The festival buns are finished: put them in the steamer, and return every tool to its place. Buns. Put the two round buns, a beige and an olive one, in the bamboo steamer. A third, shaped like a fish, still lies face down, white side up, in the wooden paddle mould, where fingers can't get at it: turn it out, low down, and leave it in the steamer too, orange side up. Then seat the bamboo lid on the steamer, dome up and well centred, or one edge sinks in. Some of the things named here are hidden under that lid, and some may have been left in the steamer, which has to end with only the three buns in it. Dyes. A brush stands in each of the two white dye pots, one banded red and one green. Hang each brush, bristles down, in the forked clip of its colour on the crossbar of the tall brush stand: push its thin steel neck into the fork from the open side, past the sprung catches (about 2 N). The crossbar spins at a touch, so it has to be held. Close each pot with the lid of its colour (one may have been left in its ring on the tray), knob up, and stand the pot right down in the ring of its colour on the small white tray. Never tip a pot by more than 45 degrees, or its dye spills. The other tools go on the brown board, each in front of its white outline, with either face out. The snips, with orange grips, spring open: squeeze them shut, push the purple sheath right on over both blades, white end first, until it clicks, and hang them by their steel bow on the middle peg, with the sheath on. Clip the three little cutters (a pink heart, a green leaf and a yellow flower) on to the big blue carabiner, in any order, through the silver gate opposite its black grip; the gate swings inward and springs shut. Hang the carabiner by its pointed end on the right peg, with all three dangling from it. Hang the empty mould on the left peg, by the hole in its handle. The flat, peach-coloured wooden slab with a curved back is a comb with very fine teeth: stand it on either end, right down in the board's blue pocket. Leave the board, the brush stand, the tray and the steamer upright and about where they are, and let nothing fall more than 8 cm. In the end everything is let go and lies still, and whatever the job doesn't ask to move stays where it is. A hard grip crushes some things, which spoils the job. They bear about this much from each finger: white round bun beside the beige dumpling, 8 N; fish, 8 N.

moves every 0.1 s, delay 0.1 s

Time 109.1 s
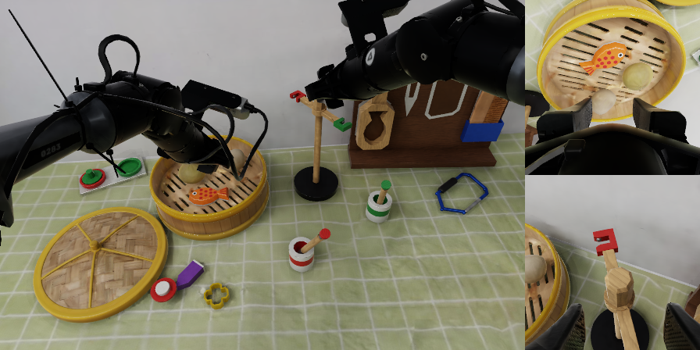C544 R521576373470565570592500539042 L468604369508585553411482542046

L523493475519520502495
L523494475519520501500
L524494474518520500500
L524493474518520499500
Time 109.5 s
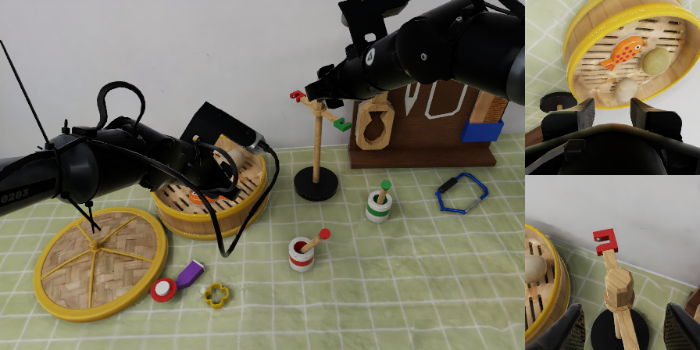C544 R521576373470565570592500539042 L475604361519574565422471556041

L525493473518520498500
L525493473518520497500
L525494472518520497500
L526494470517520495500
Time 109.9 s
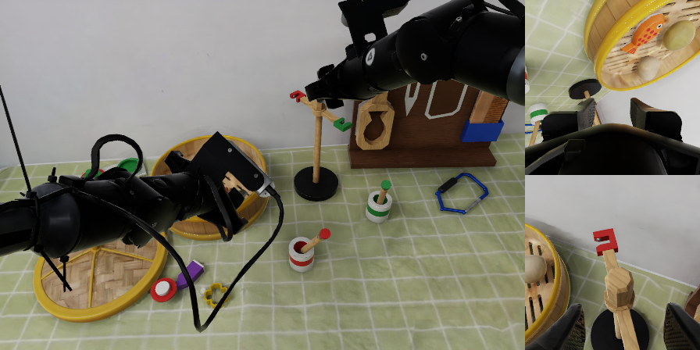C544 R521576373470565570592500539042 L482603352535561571435462565041

L526494469516521494500
L528498467515521492500
L529502465513522491500
L526508467509519490500
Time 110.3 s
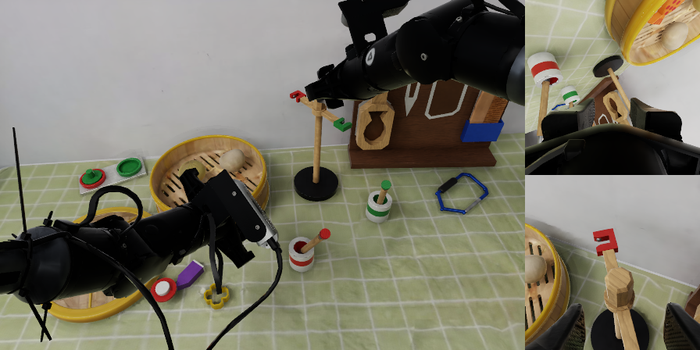C544 R521576373470565570592500539042 L490603342555547570448454572041

L522514471506517492500
L518516476504514493500
L514514480503511495500
L508509487501506497500
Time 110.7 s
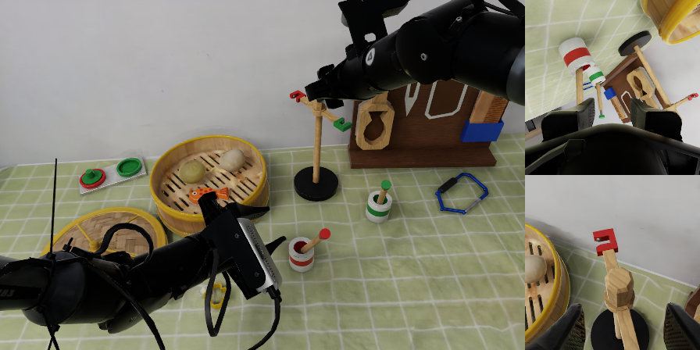C544 R521576373470565570592500539042 L498606334570536561457453577041

L505508489500505497500
L505508489500504497500
L505509489500505497500
L504509489500504497500
